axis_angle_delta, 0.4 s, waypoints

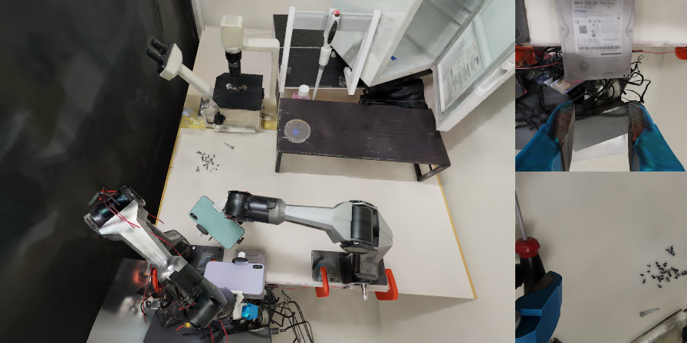R 171 107 83, 33 15 -93, 53 79 32, 29. L -146 65 69, 1 -21 -98, -2 -98 21, 64. Camera -124 40 899, 46 1 -89, 5 -100 2

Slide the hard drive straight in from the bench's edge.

right position: 1.7 -3.7 0.3; rotation: 0.16 0.27 -0.95 13.1; gripper: 0.0
left position: -0.2 -0.1 -3.8; rotation: 1.00 -0.03 -0.02 11.6; gripper: 6.4
